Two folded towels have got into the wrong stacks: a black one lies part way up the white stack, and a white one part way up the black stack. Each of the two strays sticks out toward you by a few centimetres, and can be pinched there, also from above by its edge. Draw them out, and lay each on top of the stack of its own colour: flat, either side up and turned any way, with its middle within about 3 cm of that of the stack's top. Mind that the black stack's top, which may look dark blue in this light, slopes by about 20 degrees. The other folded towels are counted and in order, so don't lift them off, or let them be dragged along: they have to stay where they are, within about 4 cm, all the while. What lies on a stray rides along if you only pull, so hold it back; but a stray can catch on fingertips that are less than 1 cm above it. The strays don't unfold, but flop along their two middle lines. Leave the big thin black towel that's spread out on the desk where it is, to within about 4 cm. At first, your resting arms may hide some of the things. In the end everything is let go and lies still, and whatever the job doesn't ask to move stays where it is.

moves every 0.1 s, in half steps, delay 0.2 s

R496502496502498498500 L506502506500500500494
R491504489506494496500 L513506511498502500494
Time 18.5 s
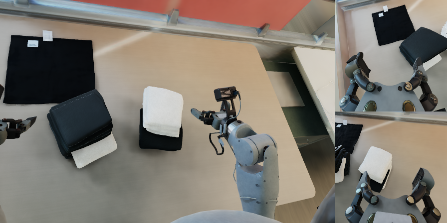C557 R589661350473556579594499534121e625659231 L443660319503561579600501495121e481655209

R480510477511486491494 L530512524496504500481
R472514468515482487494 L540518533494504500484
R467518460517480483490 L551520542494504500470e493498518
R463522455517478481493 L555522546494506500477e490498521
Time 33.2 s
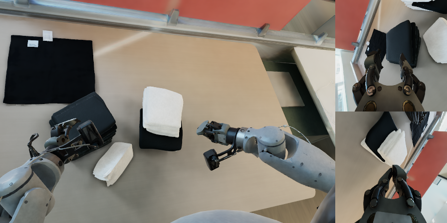C557 R587673334441570541441429538000e679601257 L487672316527550582558560445048e460643186

R529496540496506496500 L510510469505510508508
R539500549493506491500 L512504465511514511508
R548496563493508489500 L515510455511516513505
R527494542496506494500 L508508468507510509500
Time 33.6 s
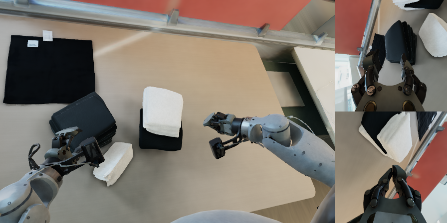C557 R595673343447575540440434544000e677602260 L489673310530546583549568445056e456637180

R527494542496506496500 L511510463509514511507
R539498549495506492500 L515506453515520515507
R533496546496506494500 L513512457509516513505
R518494531498504498500 L519518461511516513506
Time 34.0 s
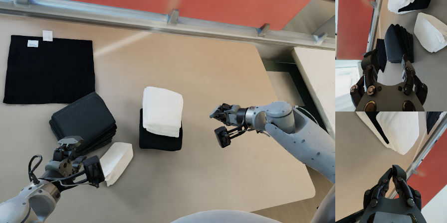C557 R602673352453580538438440550000e676604263 L491673302536541584537577447063e452631174

R516498525496504496500 L525522458517522517505
R511500517 L533540456517526519506
R500498506 L535544464517526519500
L536548470517526519505
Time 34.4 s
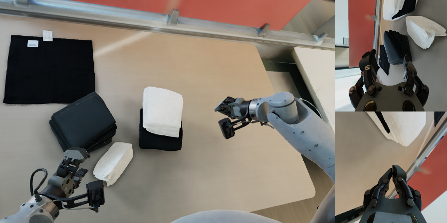C557 R607672358457582537438443553000e674605267 L495676294543535583520586453070e449625171

L538548475519526519500
L538548475519526519500
L538548475519524519500
L531548482515518515500
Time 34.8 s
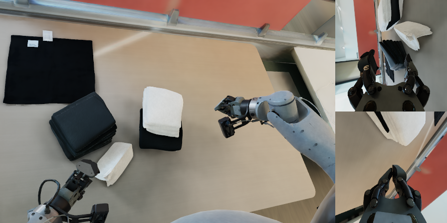C557 R607672358457582538438443553000e673605267 L503685289554531579498594465075e448626174

L527544490509514509500
L518534495506510506500e496514524
L512528499504506504505e492510524
L508526501502504502505
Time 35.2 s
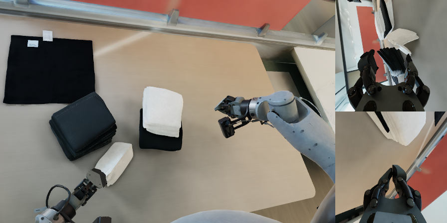C557 R607672358457582537438443554000e673605267 L508693286560529575485596475076e449630177

L508522501502502502500
L508516501
L506516500e491502517
L504510500e485498519
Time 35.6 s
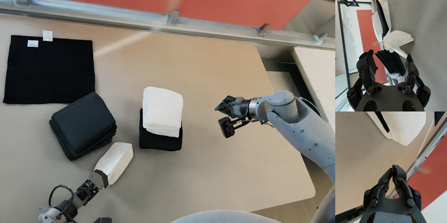C557 R607672358457582538438443554000e673605267 L510698286561529574482596477080e449632180

L504512498
L504512500
Re502488502 L504514500
Re502488502 L506508500
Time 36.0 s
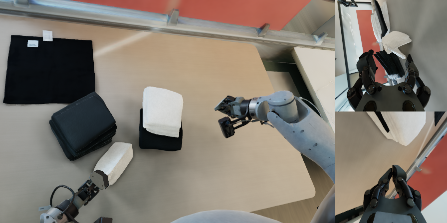C557 R607672358457582538438443554000e673605267 L510700286561529574482596478080e448632183

R506498504 L504504498e491498509
R504498504 L504500498e491496509
hold
hold
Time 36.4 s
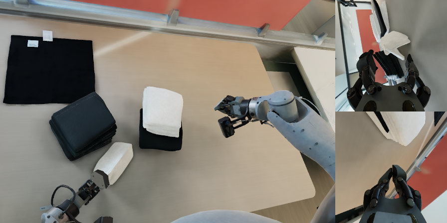C557 R607672358457582538438443553000e673604267 L510701287561528574482596478080e448633184

hold
hold
hold
hold
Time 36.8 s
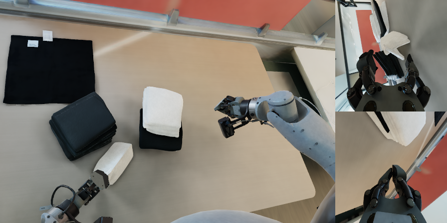C557 R607672358457582537438443554000e673604268 L510701287561529574482596478080e447633184

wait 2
L502502502
L504502504500496500500
L509504513502490500500
L515504515502488498500
L517506517500486498500e509514511
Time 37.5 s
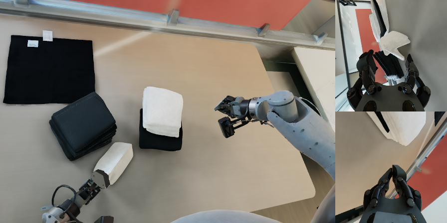C557 R607672358457582537438443554000e673604268 L511702288560528575483596478080e448634184

L517506521500486500500e505512516
L519504521500492500500
L516502523
L507502515
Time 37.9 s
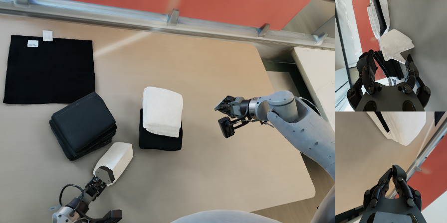C557 R607672358457582537438443554000e673604268 L514703292552527581485596477080e451636185

L507500515
L509502515e488502525
L509498517e486502529
L503500508
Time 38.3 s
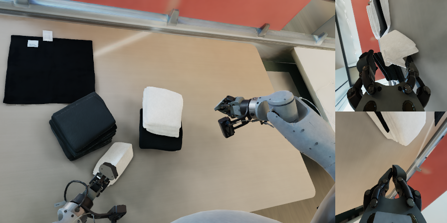C557 R607672358457582537438443554000e673604268 L517703295551527581486596476080e452639187

L503502508
L503502510
L505500512e493502520
L505500510e490500521
